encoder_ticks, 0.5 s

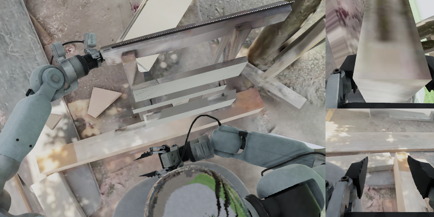R joints -67 38 -13 125 14 0 -31, 205 75 418, 9 95 -29, 99 -6 11, 51. L joints -10 -49 55 -77 -121 32 20, 591 -40 503, 23 -92 -31, -40 -38 83, 61. Camera 122 25 1492, 22 -8 -97, -36 -93 0
1290,2475,1902,3465,2204,2046,1700,51,1938,1490,2677,1175,675,2416,2272,61

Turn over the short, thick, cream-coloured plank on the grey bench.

1290,2475,1902,3465,2204,2046,1700,52,2051,1437,2678,1294,495,2446,2386,20
